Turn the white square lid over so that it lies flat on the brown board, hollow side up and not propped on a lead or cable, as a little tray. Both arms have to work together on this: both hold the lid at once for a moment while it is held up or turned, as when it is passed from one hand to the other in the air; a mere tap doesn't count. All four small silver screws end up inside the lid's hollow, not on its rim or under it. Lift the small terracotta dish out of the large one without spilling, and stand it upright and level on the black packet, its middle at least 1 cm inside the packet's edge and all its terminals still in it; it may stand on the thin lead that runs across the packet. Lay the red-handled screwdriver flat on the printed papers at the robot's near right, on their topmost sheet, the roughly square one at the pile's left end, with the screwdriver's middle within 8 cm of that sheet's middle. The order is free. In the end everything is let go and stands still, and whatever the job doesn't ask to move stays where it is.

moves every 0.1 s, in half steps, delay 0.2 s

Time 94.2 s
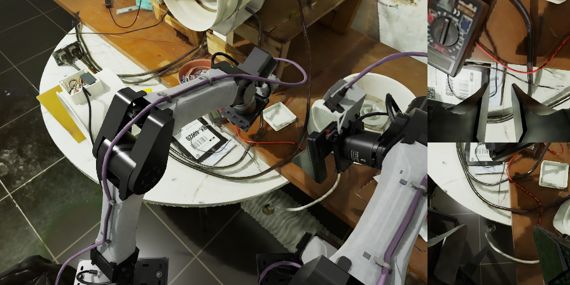C556 R551623334442550564574500568087 L522659374522588542576512436027

L442502450485526506500
L442500450485526506500
L440502447483528506500
L428510438479532508500
L444504448483526506500
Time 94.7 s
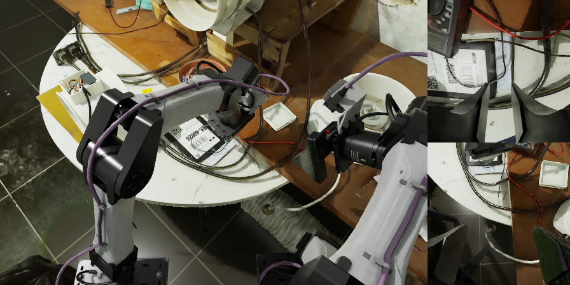C556 R551623334442550564574500568087 L511664367519593532566512426027

L441504444481528506500
L439506441481530506500
L426510434479532508500
L443502444483524506500
L443502444481526506500
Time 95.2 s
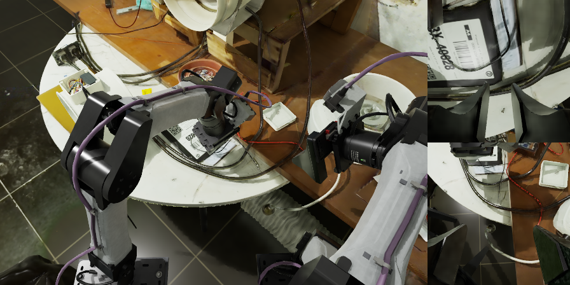C556 R551623334442550564574500568087 L499669360516596522555510417027

L443502440481528508500
L432506433477528509500
L443502440479524506500
L452498447481522506500
L460496448482520504500
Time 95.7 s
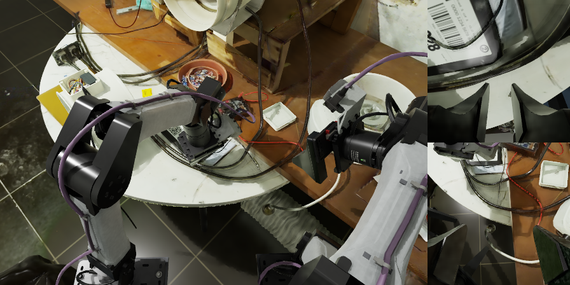C556 R551623334442550564574500568087 L487673353510599513544508410027

L460496448482518504500
L462494452482514504500
L467492456484512502500
L471492457486510502500
L471492457486510502500
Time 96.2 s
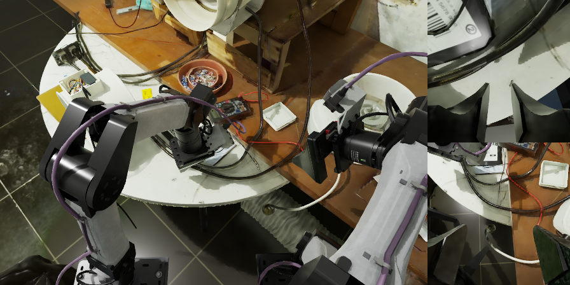C556 R551623334442550564574500568087 L481675350506600508535505406027

L471490459486508502500
L471490461486508502500
L473490461486508502500
L480488462486506502500
L482488466488504501500
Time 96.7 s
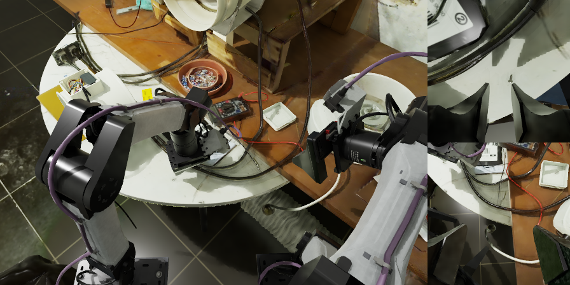C556 R551623334442550564574500568087 L478676348505600506531504405027

L484486466488502501500
L484486468488502501500
L484486468488502501500
L486488469490502499500
L491494475490502499500
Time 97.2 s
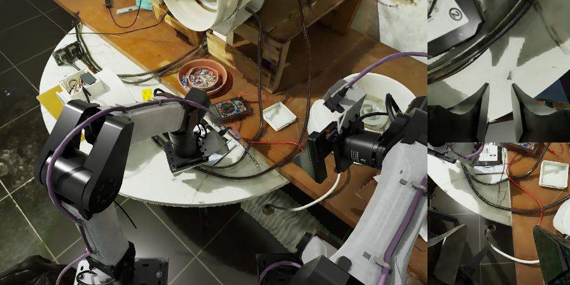C556 R551623334442550564574500568087 L477676347504600504530503405027

L496498480492502499500
L503502490494500499500
L504502496
L504502500
L504502502
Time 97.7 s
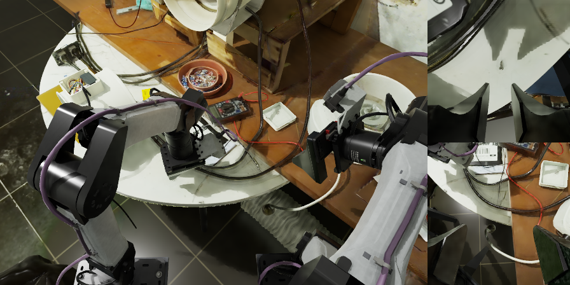C556 R551623334442550564574500568087 L475674343504600500529499404027

L502502502
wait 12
L502514502
L502524502
L502532502
L500530500
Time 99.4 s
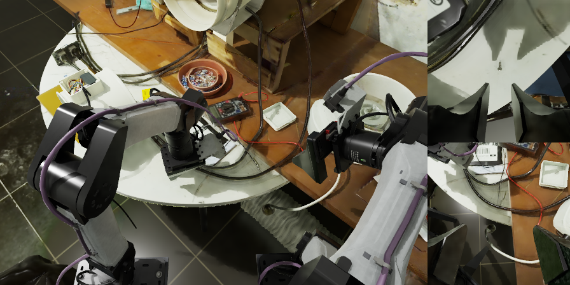C556 R551623334442550564574500568087 L476674343504600500529499404027

L500526502
L502524502
L502526502
L500528500
L502528500
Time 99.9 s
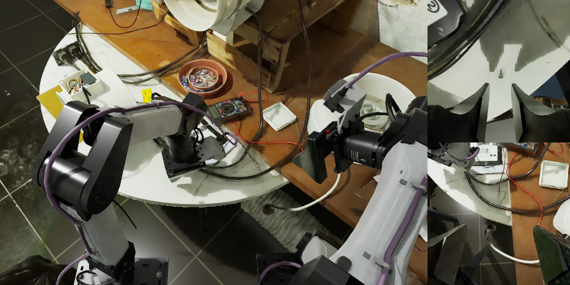C556 R551623334442550564574500568087 L476678343504600500529499404027

L500524500
L500518500
L500512500
L500510500
L500510498
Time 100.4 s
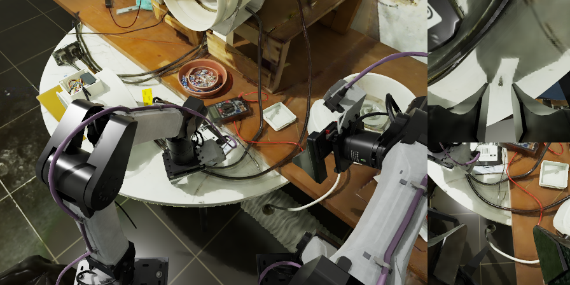C556 R551623334442550564574500568087 L476681343504600500529499404027

L500510498
L500506498
hold
hold
hold
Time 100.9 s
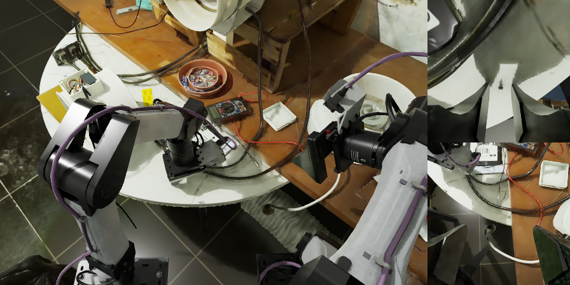C556 R551623334442550564574500568087 L476682343504600500529499404027

L500500500500500500472
L500500500500500500472
L500500498500500500486
L500500498500500500495
L500500498500500500495
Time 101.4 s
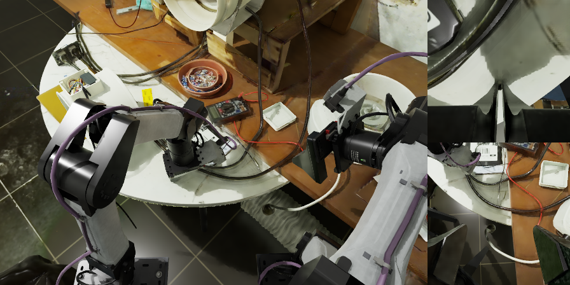C556 R551623334442550564574500568087 L476682343504600500529499404005

L500500498500500500495
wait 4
L502462500
L502426502
L531408521507490493495
L560394546517480486495
L577410556520474482495
L582432551518470480495
L575450544514470480495
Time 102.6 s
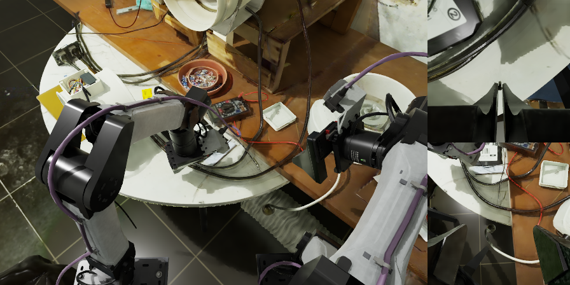C556 R551623334442550564574500568087 L480674347507600504534502406005

L578458545514470480495
L583462555516470480495
L587460560518470480495
L588454568520470478495
L589448572522470477495
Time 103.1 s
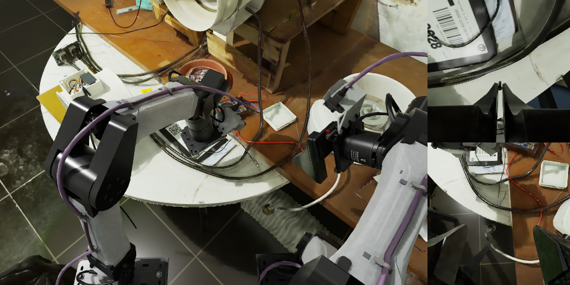C556 R551623334442550564574500568087 L493667354514598514550505414005

L587446575524470479495
L565456559520478484495
L563454559522478485495
L564450563522474485495
L577440576526472483495
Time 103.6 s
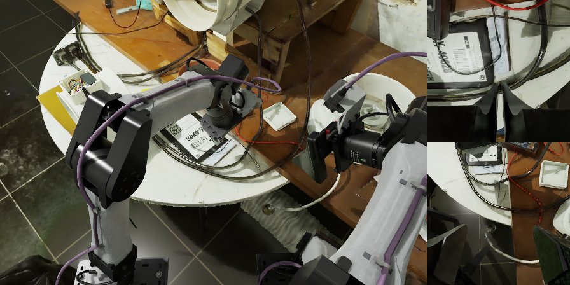C556 R551623334442550564574500568087 L508662362522595524563505423005

L562448565525478487495
L562454565525476487495
L566458569524474485495
L579456577528470483495
L586462583530468480495
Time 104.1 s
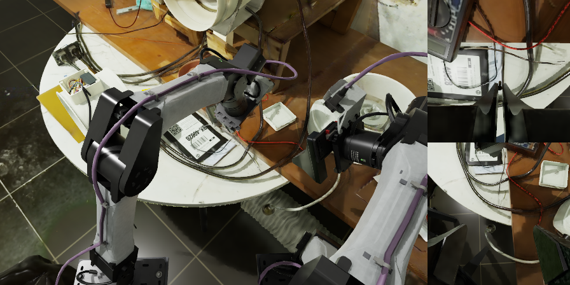C556 R551623334442550564574500568087 L518657370525591533573505432005

L588468583532468480495
L586474585532466478495
L584484585532466478495
L584490587534466478495
L587492589533466476495
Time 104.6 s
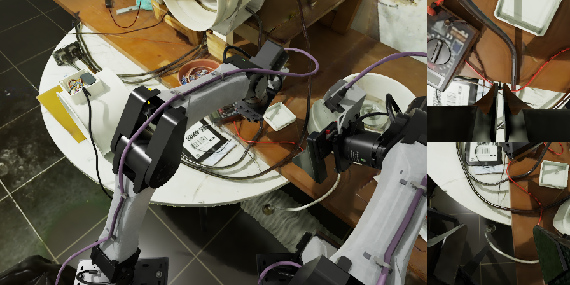C556 R551623334442550564574500568087 L533657379525585545583505444005

L567482573530474480495
L562482569530476480495
L556480566530476482495
L558480570530478482495
L555484562526480483495
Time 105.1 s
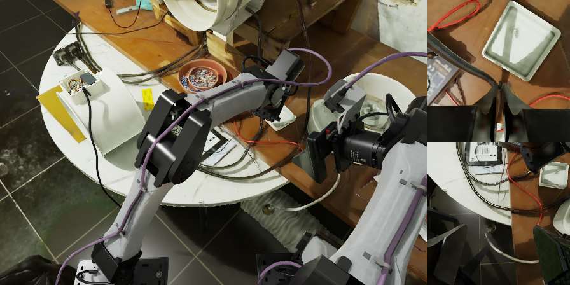C556 R551623334442550564574500568087 L544664387524579556590503457005

L544480553524484485495
L532480547523486487495
L525478541521490490495
L522480538519492490495
L520486534517494492495
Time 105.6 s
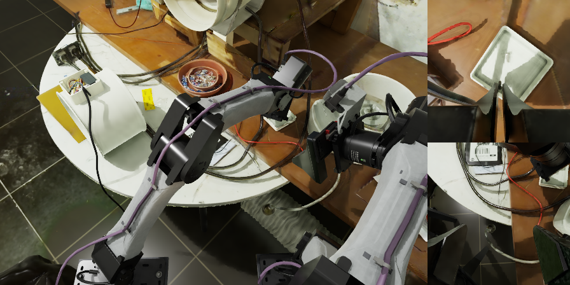C556 R551623334442550564574500568087 L549668392523575562593501464005

L518494530517494494495
L515500528516494496495
L513504525514494496495
L511502523512494497495
L510498521512494499495
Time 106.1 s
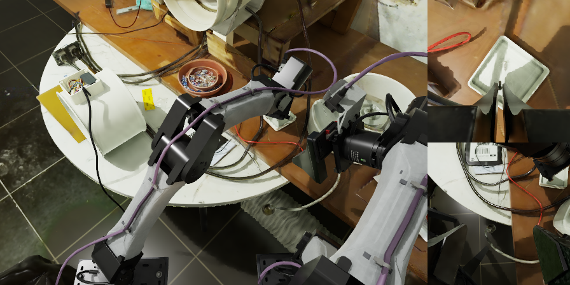C556 R551623334442550564574500568087 L551668394524573564594500465005

L510494521512494499495
L510494521512494499495
L510490521512496497495
L510488521512496497495
L508488519512496497495
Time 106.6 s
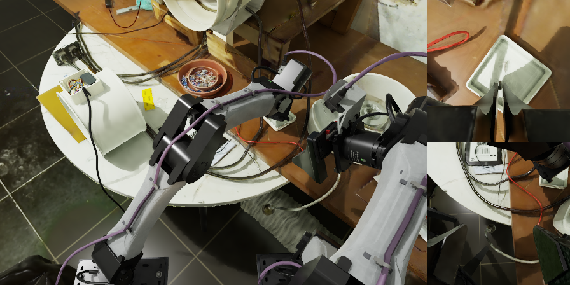C556 R551623334442550564574500568087 L551669394524573565594500466005

L508490515508498499495
L505490509506498499495
L505492506
L505488506
L505486506
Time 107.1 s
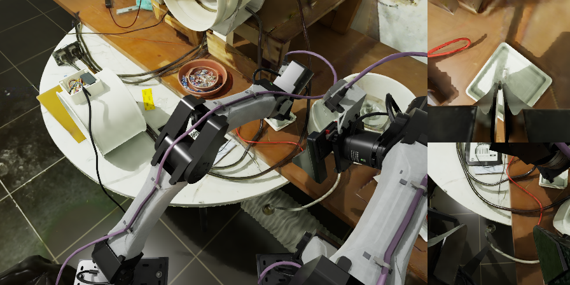C556 R551623334442550564574500568087 L552670396522570568595501468005

L504488504
L500496500
hold
hold
hold
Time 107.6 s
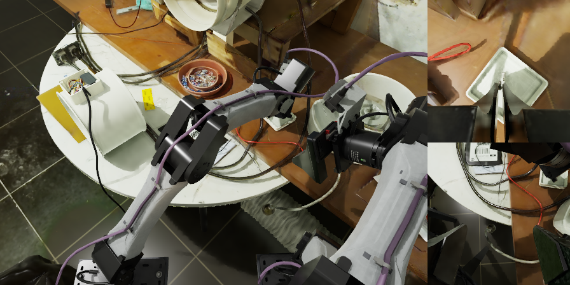C556 R551623334442550564574500568087 L553668397523569569595501468005

L498502498498502500514
L498502498498502500511
L498502498498502500509
hold
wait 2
L500468496498502500510
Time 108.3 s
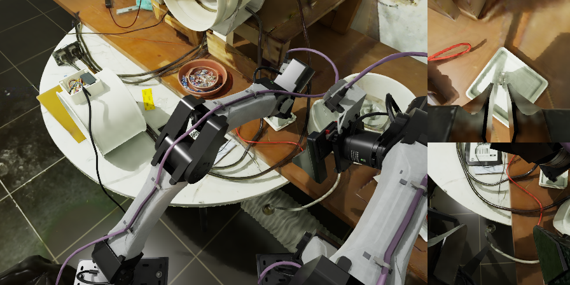C556 R551623334442550564574500568087 L553668397523569569595501468016

L499434494498502500510
L481426472495512507506
L464432450489522511500
L457454443487524514500
L450458431486530516500
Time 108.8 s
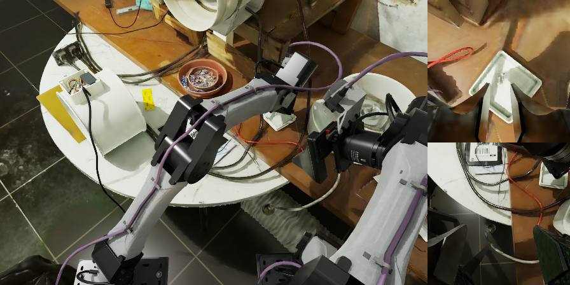C556 R551623334442550564574500568087 L552663396523569568594501466025

L445464428486534516500
L446472432486532516500
L442476430484534516500
L439478428484536516500
L442480432484532516500
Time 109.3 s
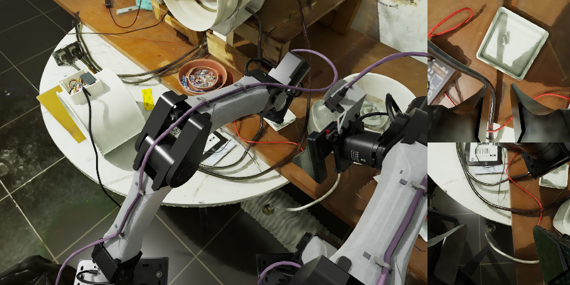C556 R551623334442550564574500568087 L545661384526577557587507451025

L439480428484534516500
L439482424484536516500
L439486426484532516500
L437488425484534516500
L437492423482536516500
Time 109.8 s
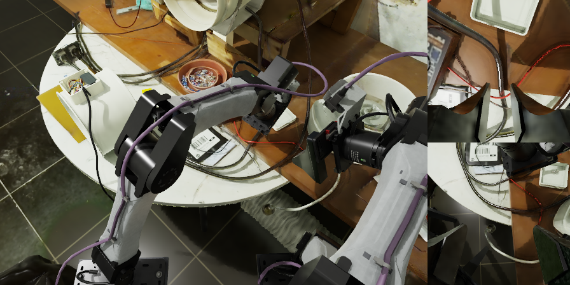C556 R551623334442550564574500568087 L535662373528585545575510435025

L439494426482534516500
L437496423482534516500
L432498419482536516500
L435498423482532516500
L435498421480534516500
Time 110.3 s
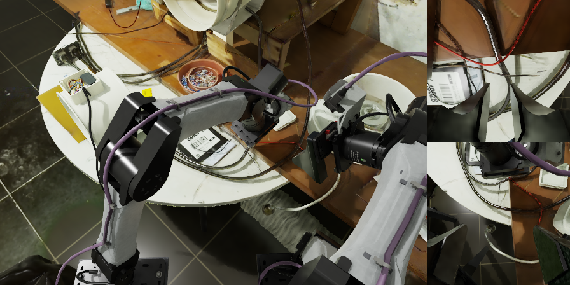C556 R551623334442550564574500568087 L527664362526591532561510422025

L434502419480536516500
L437504421480532516500
L432508417478534517500
L432510415478536517500
L438508419480534514500
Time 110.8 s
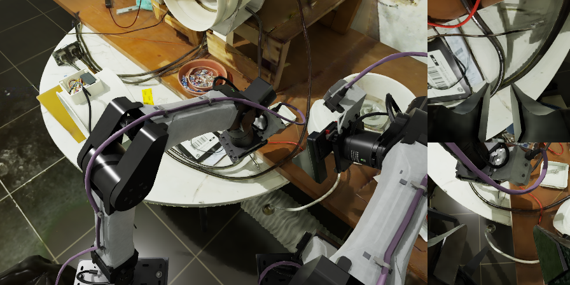C556 R551623334442550564574500568087 L517667351521596519545508411025

L436508415480534516500
L440508416480534516500
L440508418480532516500
L452502431481526512500
L459500438483522510500
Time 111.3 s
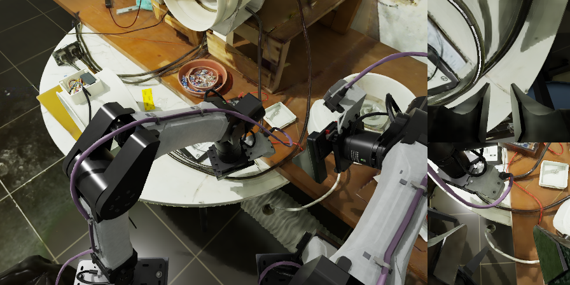C556 R551623334442550564574500568087 L507672341514599508528504404025

L461496442483520508500
L461496442483518508500
L463496444485516508500
L466494446485514508500
L468492447485512508500
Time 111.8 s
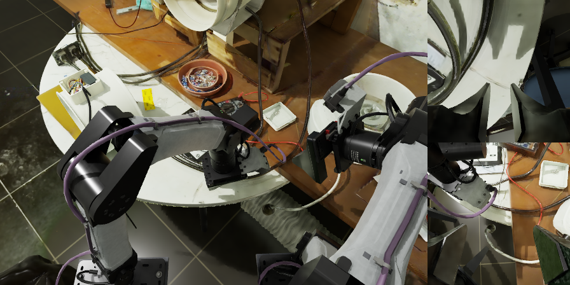C556 R551623334442550564574500568087 L502674335510599502518501402025

L468492451485512508500
L466492450485512508500
L466492450485512508500
L470490453487510508500
L475488459489506505500
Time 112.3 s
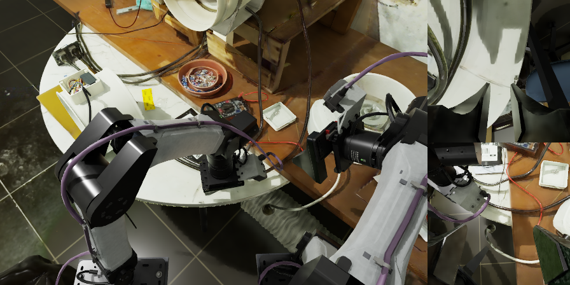C556 R551623334442550564574500568087 L500676332507600500513499401025

L476486463489504505500
L476486465489504505500
L476486465489504505500
L476486465489504505500
L478488468489504505500
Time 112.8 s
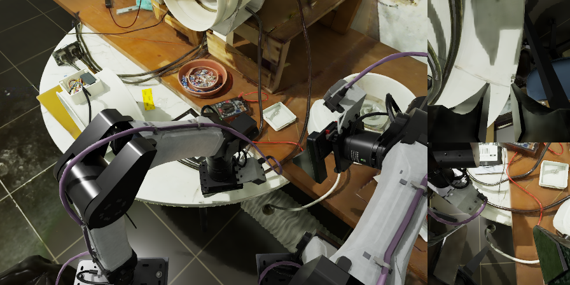C556 R551623334442550564574500568087 L499676331507600499511498401025

L483494474490502503500
L488498483492502503500
L493500491
hold
hold
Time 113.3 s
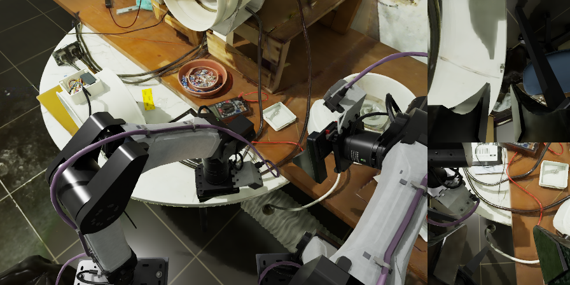C556 R551623334442550564574500568087 L497674327505600494509494401025

hold
L502500504
L502500504
L502500504
L502500504
L502500504
L502500504
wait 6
L504512504
L504522504
L504530502
L502530500
L498534496
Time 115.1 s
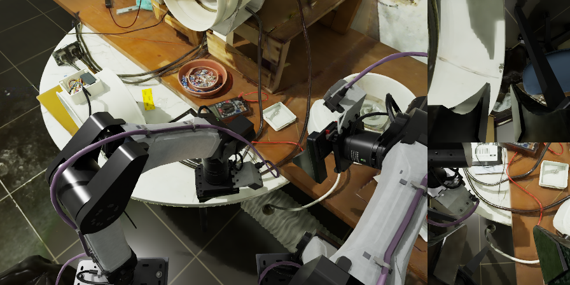C556 R551623334442550564574500568087 L497674327506600494509494401025

L498536496
L497540494
L497542494496498504500
L497542494496498504500
L497536494
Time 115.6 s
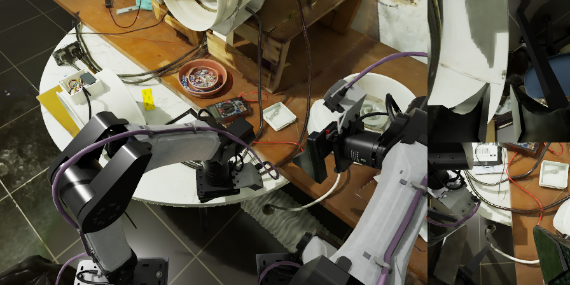C556 R551623334442550564574500568087 L498677327507600496509495401025

L497530492496498504500
L495526493496498504500
L495524491496500504500
L493524491495500507500
L493522491495498507500
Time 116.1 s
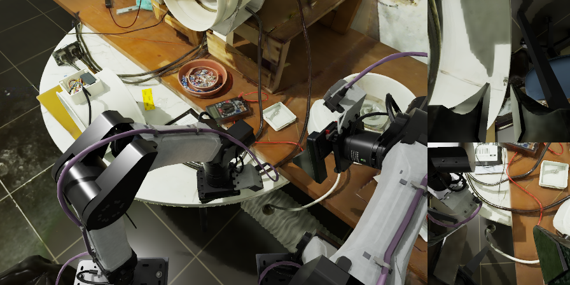C556 R551623334442550564574500568087 L498679328507600496509495400025

L493518493496498504500
L495510494
L500504498
hold
hold
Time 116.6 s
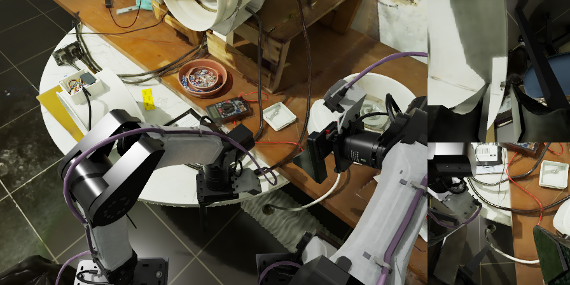C556 R551623334442550564574500568087 L497682326505600494508493401025

L502500502500498500474
L502502502500500500474
L500502500500500500488
L500502500500500500495
L500500500500500500495
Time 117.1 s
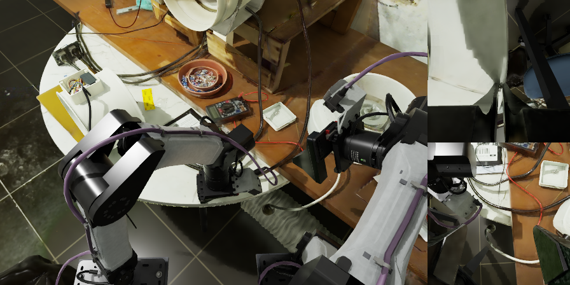C556 R551623334442550564574500568087 L497682326505600494509494401005

L498502500500500500495
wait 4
L500468502
L502436504
L523418526505488493495
L544404549513478486495
L556412564516468482495
L554426564516464482495
L540446554513466486495
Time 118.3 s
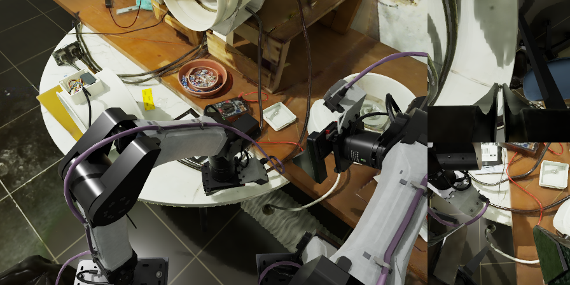C556 R551623334442550564574500568087 L503675331509600498513497401005

L538460554511466489495
L543466561513464486495
L544468563515466486495
L549464575518464484495
L556462584522462481495
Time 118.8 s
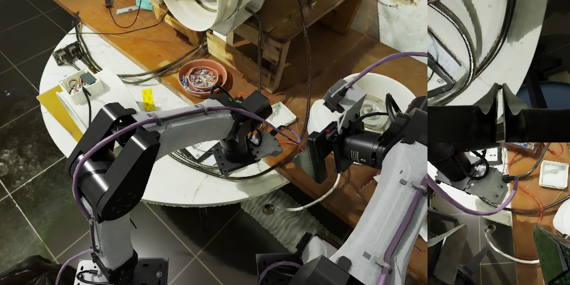C556 R551623334442550564574500568087 L513668340518598507531501405005

L552462583522466483495
L554462586524464481495
L557462590524462481495
L552464585524464481495
L557464590526462481495
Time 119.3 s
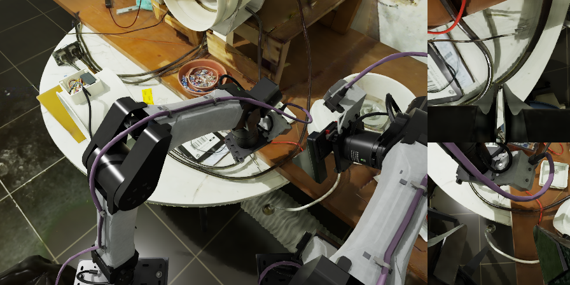C556 R551623334442550564574500568087 L522665350524595517548504412005

L557464592526460479495
L554464588526464481495
L559464590528464479495
L561464594528462479495
L558464588526464479495
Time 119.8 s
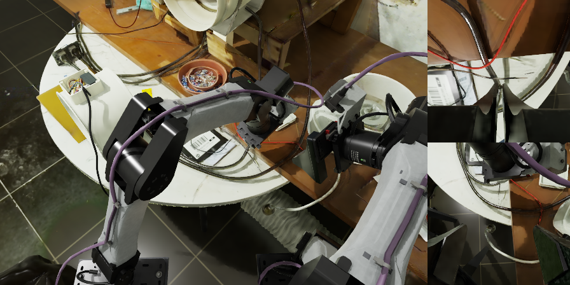C556 R551623334442550564574500568087 L532664362528591531565506424005

L561464592528462477495
L561464592530460476495
L558464586528464479495
L562464587530464478495
L567464589530462476495
